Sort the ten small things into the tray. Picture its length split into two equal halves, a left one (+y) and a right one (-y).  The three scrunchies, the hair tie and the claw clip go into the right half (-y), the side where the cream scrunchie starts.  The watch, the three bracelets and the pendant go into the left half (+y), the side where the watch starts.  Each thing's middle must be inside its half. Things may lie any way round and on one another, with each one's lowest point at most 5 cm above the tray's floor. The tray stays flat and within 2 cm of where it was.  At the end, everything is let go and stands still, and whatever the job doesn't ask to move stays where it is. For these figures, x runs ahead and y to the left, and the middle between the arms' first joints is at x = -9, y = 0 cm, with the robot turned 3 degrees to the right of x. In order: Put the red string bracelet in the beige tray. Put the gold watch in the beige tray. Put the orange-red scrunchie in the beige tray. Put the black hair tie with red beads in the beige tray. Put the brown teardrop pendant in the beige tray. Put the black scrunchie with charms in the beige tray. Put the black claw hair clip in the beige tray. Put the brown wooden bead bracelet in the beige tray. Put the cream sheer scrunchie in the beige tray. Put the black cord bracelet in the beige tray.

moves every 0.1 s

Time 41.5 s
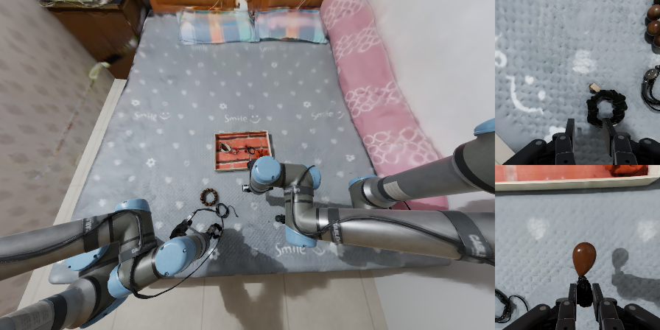C569 R508671285500600500600500504021 L457678230500600500560500580036

R434505589499509500490
R446511591500508499490
R459514584500507499490
R473514569500506500490
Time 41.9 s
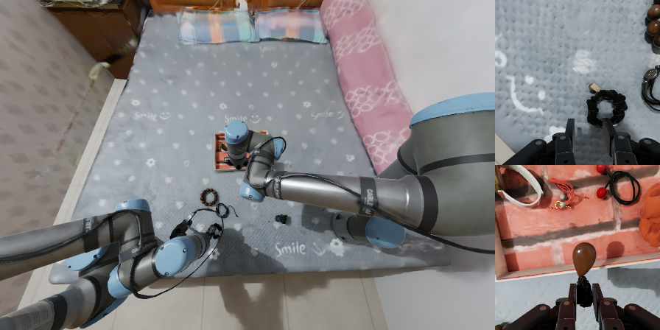C569 R489674316500600500600500494021 L457678230500600500560500580036

R485511545500504500490
R494506520
R498502505
hold
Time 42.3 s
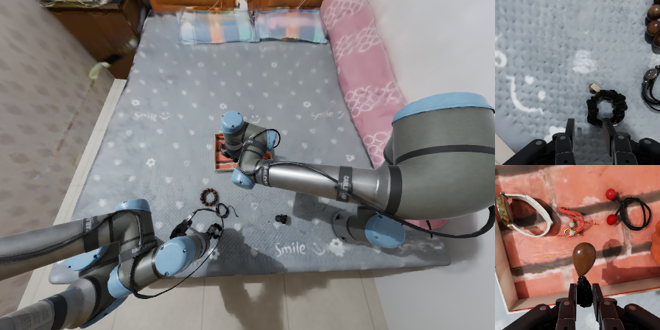C569 R486676324500600500600500491021 L457678230500600500560500580036

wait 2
R501506500 L501506501500503500500
R502512500500499500490 L502511503500506500500
R502517499 L502516504500508501500
R502518499 L502515504500508501500
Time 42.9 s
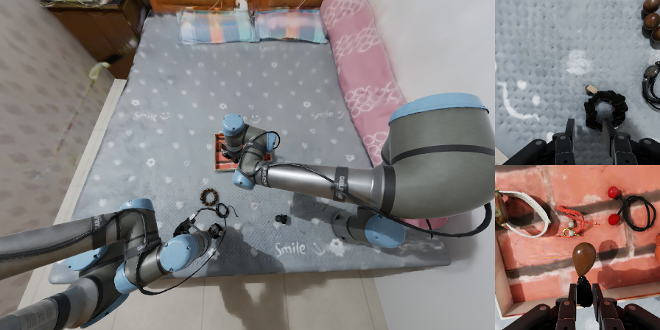C569 R487680324500600500600500492021 L458682231500600500565500576036

R501517500 L501516502500505500500
R500517500 L501516502
R500515500 L500516501
R501513500 L500516500
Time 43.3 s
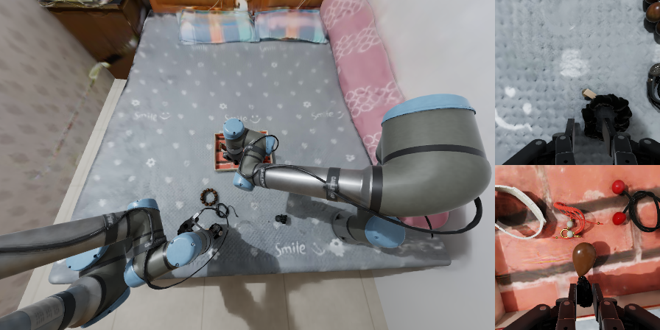C569 R487686324500600500600500492021 L458688232500600500568500574036

R501510500 L500513500
R501510500 L500510500
R500511500 L500504500
R500511500
